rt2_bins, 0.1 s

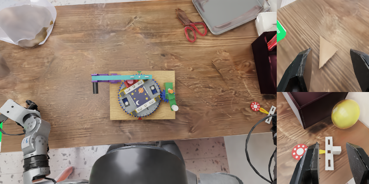R 159 -487 69, 72 -44 -54, -54 -84 -3, 35. L 244 426 35, 51 65 -56, 79 -61 0, 51. Camera 106 9 737, 24 -1 -97, -5 -100 0

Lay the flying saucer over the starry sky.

0 127 128 127 127 129 128 141 128 128 128 128 128 128 88
